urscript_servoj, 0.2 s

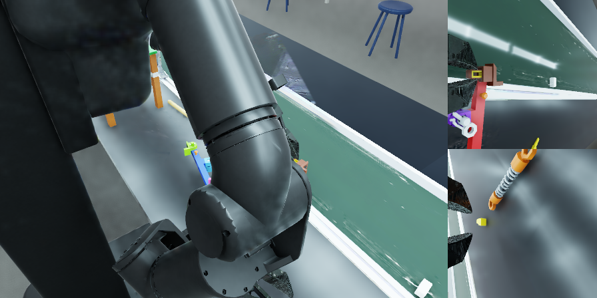R joints 2 -50 101 -83 112 80 73, 106 -431 47, 56 -55 -62, 70 71 0, 29. L joints -31 20 -69 -79 18 16 -25, 359 -155 97, 10 -81 -58, -99 -13 1, 14. Camera -169 -601 717, 42 62 -66, 83 -56 0
servoj([0.0283, -0.8764, 1.7691, -1.4547, 1.9577, 1.3980, 1.2747]) # right
rq_move(176) # right
servoj([-0.5393, 0.3518, -1.2093, -1.3841, 0.3112, 0.2762, -0.4436]) # left
rq_move(218) # left

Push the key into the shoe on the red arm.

servoj([0.0308, -0.8704, 1.7664, -1.4444, 1.9541, 1.4004, 1.2734]) # right
rq_move(174) # right
rq_move(255) # left
